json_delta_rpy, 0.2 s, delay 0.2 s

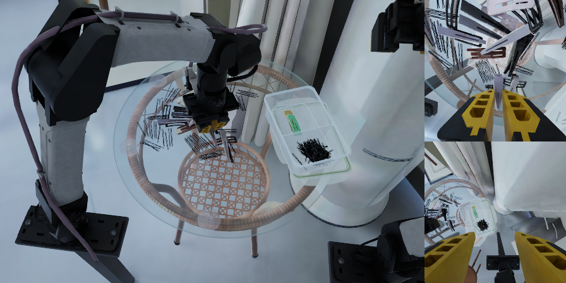R 275 -255 309, 46 -2 -89, 2 -100 3, 60. L 249 62 65, -3 3 -100, 45 -89 -4, 9. Camera -199 1 695, 54 7 -84, 12 -99 0

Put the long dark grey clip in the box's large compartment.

{"left": {"position": {"x": 0.0, "y": -0.2, "z": -0.4}, "grip": 0.05}}
